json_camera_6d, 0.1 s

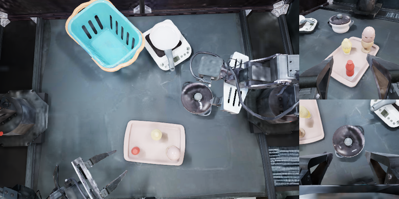R 192 -28 566, -26 12 96, 27 -94 19, 64. L -93 190 574, 82 -47 33, 54 83 -17, 61. Camera 739, 1 -20 -98
{"right": {"position": [0.192, -0.028, 0.566], "rotation": [-0.925, -0.313, -0.217, 0.274, -0.942, 0.192], "gripper": 0.064}, "left": {"position": [-0.093, 0.190, 0.574], "rotation": [0.198, -0.317, -0.928, 0.540, 0.825, -0.167], "gripper": 0.061}}

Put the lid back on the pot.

{"done": true}
